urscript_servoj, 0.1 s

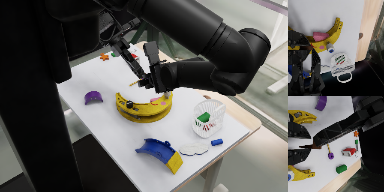R joints -49 -55 109 -117 -41 11 -10, 244 -13 136, 22 69 -69, 96 -30 0, 25. L joints 20 24 -11 -122 65 65 9, 241 21 156, 24 -69 -69, -23 -73 65, 11. Camera -320 -720 898, 45 58 -68, 79 -61 0
servoj([-0.8503, -0.9669, 1.8965, -2.0465, -0.7194, 0.1971, -0.1786]) # right
rq_move(195) # right
servoj([0.3415, 0.4166, -0.1907, -2.1324, 1.1354, 1.1402, 0.1619]) # left
rq_move(230) # left

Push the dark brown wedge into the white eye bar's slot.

servoj([-0.8609, -1.0019, 1.9014, -2.0807, -0.7159, 0.2020, -0.1730]) # right
rq_move(194) # right
rq_move(255) # left
